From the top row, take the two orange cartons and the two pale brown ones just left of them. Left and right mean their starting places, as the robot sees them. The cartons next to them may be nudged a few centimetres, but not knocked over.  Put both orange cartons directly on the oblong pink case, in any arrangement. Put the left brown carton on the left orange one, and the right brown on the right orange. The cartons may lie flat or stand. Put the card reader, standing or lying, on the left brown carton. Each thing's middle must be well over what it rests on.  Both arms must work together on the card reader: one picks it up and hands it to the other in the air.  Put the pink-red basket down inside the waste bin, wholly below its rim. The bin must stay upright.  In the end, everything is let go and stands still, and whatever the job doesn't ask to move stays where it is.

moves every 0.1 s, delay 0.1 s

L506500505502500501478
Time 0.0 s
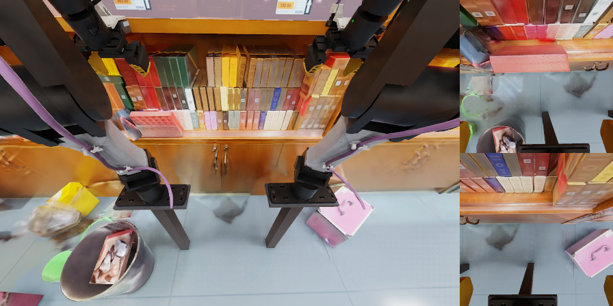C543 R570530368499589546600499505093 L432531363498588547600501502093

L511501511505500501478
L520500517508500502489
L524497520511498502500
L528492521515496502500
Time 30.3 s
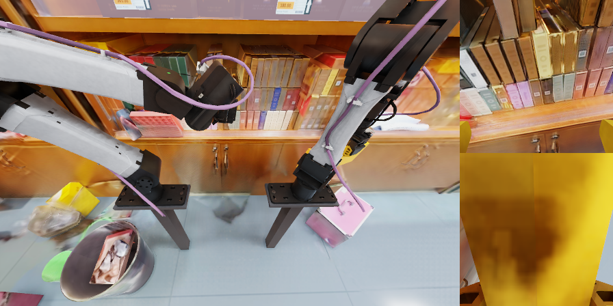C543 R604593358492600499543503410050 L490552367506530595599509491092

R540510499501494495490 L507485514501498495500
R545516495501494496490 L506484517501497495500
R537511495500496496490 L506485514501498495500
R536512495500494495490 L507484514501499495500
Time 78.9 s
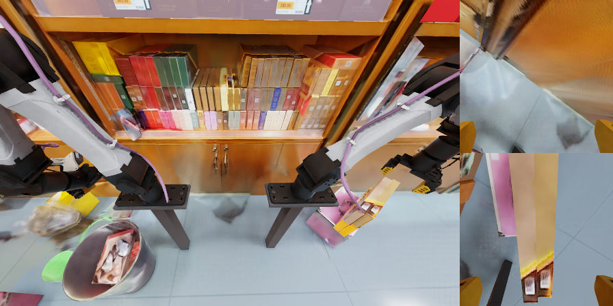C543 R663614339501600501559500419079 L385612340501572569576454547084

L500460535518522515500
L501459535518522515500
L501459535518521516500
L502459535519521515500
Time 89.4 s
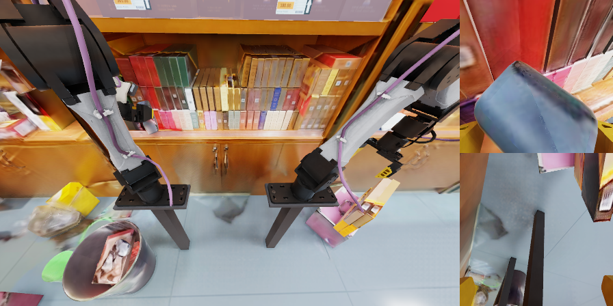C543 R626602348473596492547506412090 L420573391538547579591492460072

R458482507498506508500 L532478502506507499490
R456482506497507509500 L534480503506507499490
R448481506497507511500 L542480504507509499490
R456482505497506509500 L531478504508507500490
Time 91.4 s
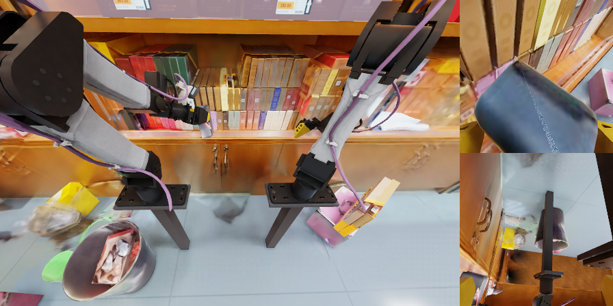C543 R569588359438578488529508405090 L479575388571544555568476431072

R457477498494508512500 L527460504518501492490
R455477499493509514500 L529460502518500490490
R448475499492509515500 L537460496518501489490
R458478498493508513500 L528458499518501489490
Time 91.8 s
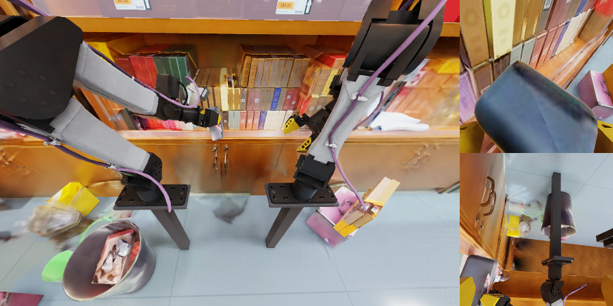C543 R557584361432572488526508404090 L490575384575541552564475427072

R459476499492509514500 L525454500519499487490
R458474500491510515500 L526452497520498485490
R452471501491509516500 L532453491520499484490
R461475499492508514500 L525453494519499485490
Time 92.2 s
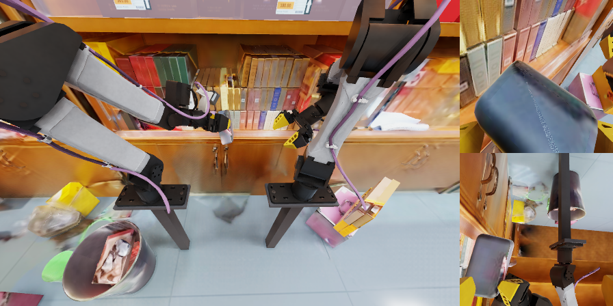C543 R546580363424564487521506403090 L499576379579537549560473424072

R466475502492509514500 L519450498519497483490
R471477504492509513500 L515449499519496483490
R471478505493508512500 L515451496519496483490
R475479506494507511500 L514452496518497483490
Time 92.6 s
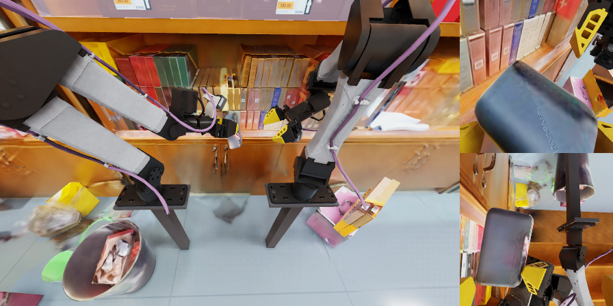C543 R536575364418556487517502401090 L506576373582532548557473422072

R481481506496506509500 L510451502517496483490
R485483508498506508500 L507451504517496484490
R487484508499505507500 L506452504516496484490
R488484509500504507500 L505455503515497485490
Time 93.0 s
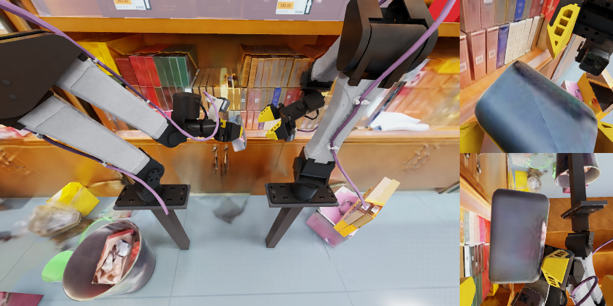C543 R531573365414550487514497401090 L509575369583527549555473421072

R489484510501504506500 L505456503515497485490
R490484510501504506500 L506455502515497485490
R490485510501504506500 L506455502514498485490
R492486509501503505500 L505455503514498485490
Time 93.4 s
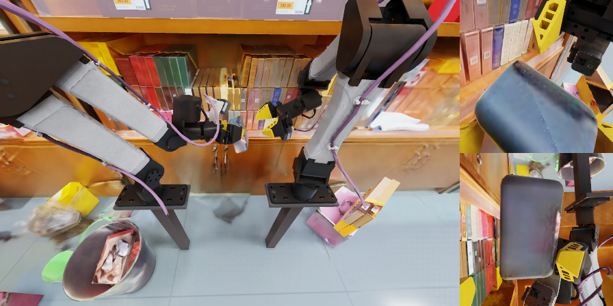C543 R529571366413547487512496401090 L510575367583525549555474421072

R494487507501503505500 L503455506514497486490
R495489506501502504500 L502456507513497486490
R496490505501502504500 L502456508513497486490
R496491504501502503500 L502456508513497486490
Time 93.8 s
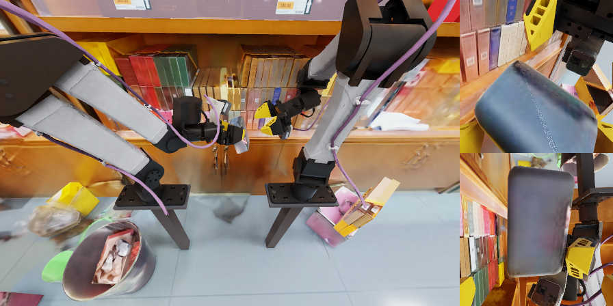C543 R528570367412545488511496401090 L511575366584524549554474420072

R497491504501502503500 L502456508513497487490
R497492503 L502459507512498488490
R498494502 L502462505511499489490
R499496501 L503466504510500490490
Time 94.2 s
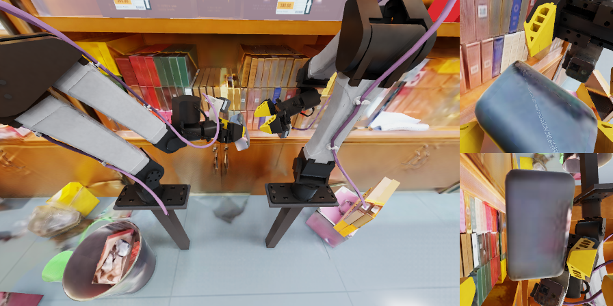C543 R527569368411543489510496401090 L511573367583520551555474421072

R499497500 L503472504508500492490
R500498499 L502480503506500494490
R500498499 L502486503504500496490
L501490502503500497490
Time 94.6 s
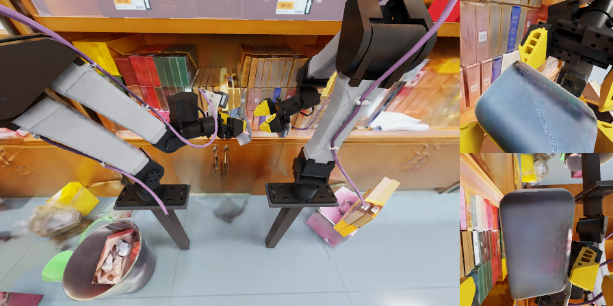C543 R527568368410542490509496400090 L511567367584512552554476419072

L501494502
L501497501
hold
hold
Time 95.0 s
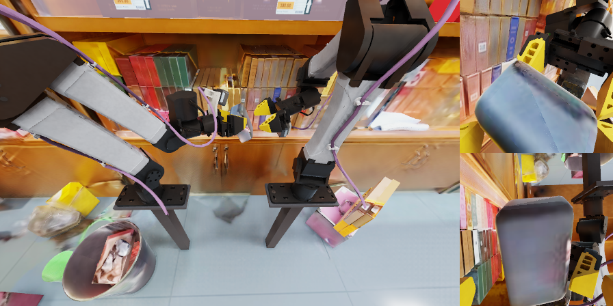C543 R527568368410543490509497400090 L512564368585508553553477418072

hold
L500502500
hold
L500502500
L501502500
L500502500
L500502500
L500503501
L500502500
R493505500499497500500 L500503500
R486510501498495500500 L500503500
R481513501498496500500 L500502500
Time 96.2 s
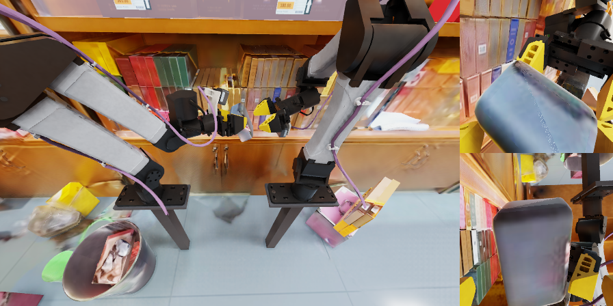C543 R527568368410543490510497401090 L512564368585507553553477418072

R482514503 L500502500
R486514504 L500502500
R488514502498503501500 L500502500
R489512501499503501500 L500502500
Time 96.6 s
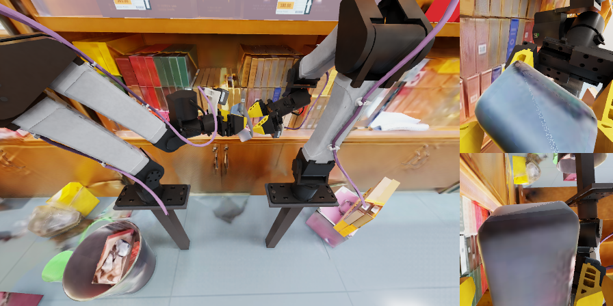C543 R521570367411544484516496401090 L512564368585507553553477418072

R489510501 L500502500
R490509501 L500502500
R491509501 L500502500
R491509501 L500502500
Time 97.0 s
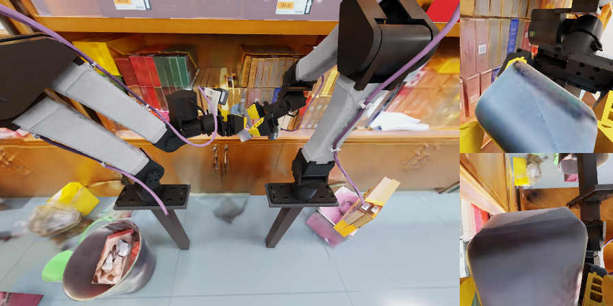C543 R518572367412544485515495401090 L512564368585507553553477418072

R492508501
R494507501
R496506501
R498505500
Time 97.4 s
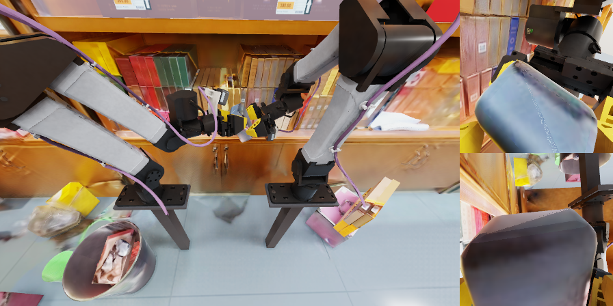C543 R516573367412545485514495401090 L512564368585508553553477418072

R498505499
R498505498
R498505498
R499504499
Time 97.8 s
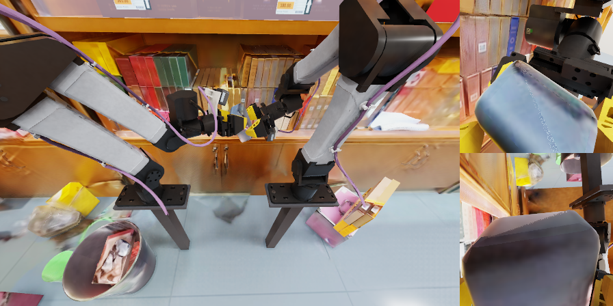C543 R516573368411544486513495401090 L512564368585508553553477418072

hold
hold
hold
R500501499500500500460
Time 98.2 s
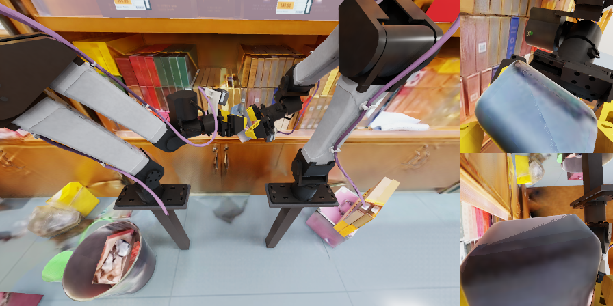C543 R515574367411543486513496401090 L512564368585508553553477418072

R500501499499500500460
R500501500499500500460
R500500500500500500460
R500500500500500500460
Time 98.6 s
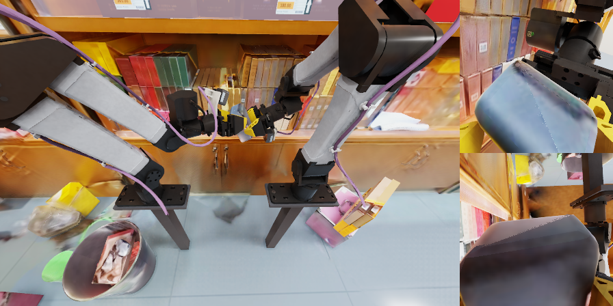C543 R515574367411543486513496401062 L512564368584508553553477419072

R500500500500500500460
hold
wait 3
L500500500500500500514
L500500500500500500514
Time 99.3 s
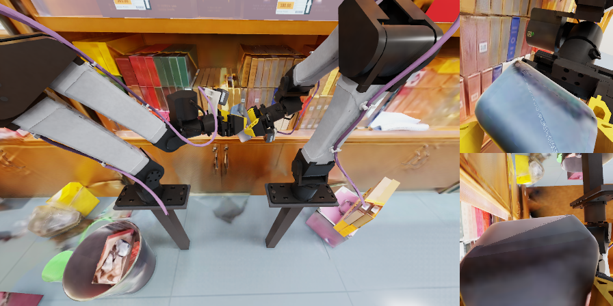C543 R515574367411543486513496401062 L512564368584508553553477419072

L500500500500500500512
L499508498
L498514497496500504500
L498514498496500504500
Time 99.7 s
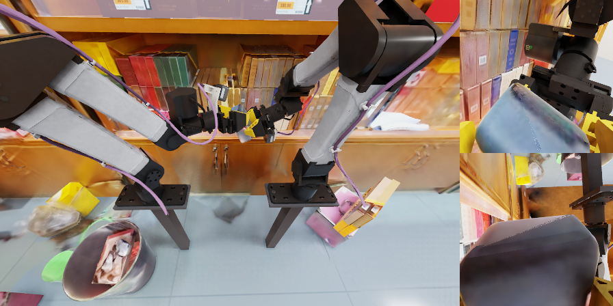C543 R515575367411543486513495401062 L512560369585504553553478418085

L491513495496500504500
L486513491496500504500
L479512485497500503500
L475515483496500504500
L475519484495501505500
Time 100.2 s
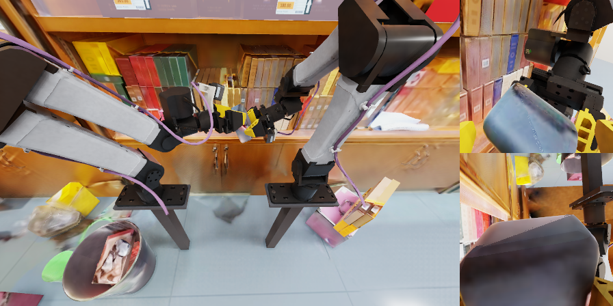C543 R515575367411543486513495401062 L508558366584501554553479418085

L478521485494501506500
R505496502 L484526487492502507500
R510494502 L488529488491502508500
R520497505500500498490 L493530492491502508500
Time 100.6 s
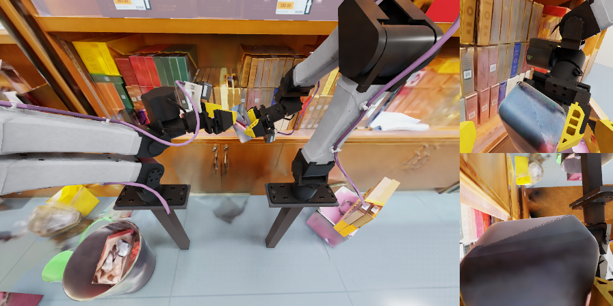C543 R515574367411543486513495401062 L502555362584498555553480418085

R529502509500501496490 L496530494492502508500
R534513500501500493490 L498528496492502507500
R536521488501498490490 L498525497494501506500
R535525478501496488490 L498520497495501505500
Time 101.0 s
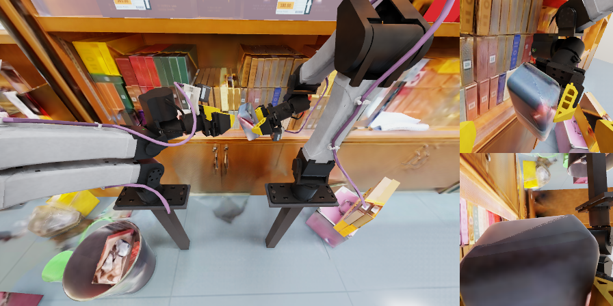C543 R524575371412546491509498400062 L501558361584502554553478418085

R536527471499495487490 L498518498496501504500
R536529465497493487490 L499515498497501503500
R537527464497492487490 L500509499
R539525465497491487490 L500503499
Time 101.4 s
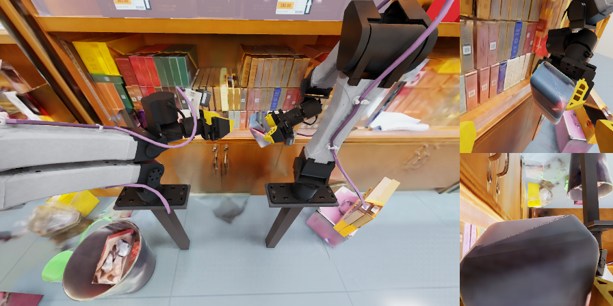C543 R535582368418557495508502400062 L500562361584506553553476419085

R540524466496490487490
R540523467495489487490
R540521467494488487490
R541519468493488488490
